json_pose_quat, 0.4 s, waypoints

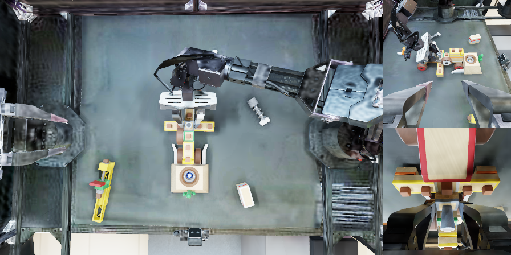R 39 21 83, -60 -1 -80, -1 -100 2, 31. L 1 258 314, -1 -80 -60, -100 2 0, 43. Camera -1 1 700, 4 2 -100, 1 -100 -2
{"right": {"position": [0.039, 0.021, 0.083], "rotation": [0.009, 0.948, -0.009, -0.319], "gripper": 0.031}, "left": {"position": [0.001, 0.258, 0.314], "rotation": [0.320, 0.626, -0.638, 0.314], "gripper": 0.043}}

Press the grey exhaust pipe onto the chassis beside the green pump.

{"right": {"position": [0.042, 0.023, 0.097], "rotation": [0.007, 0.947, -0.012, -0.321], "gripper": 0.043}, "left": {"position": [-0.001, 0.251, 0.307], "rotation": [0.311, 0.629, -0.644, 0.306]}}
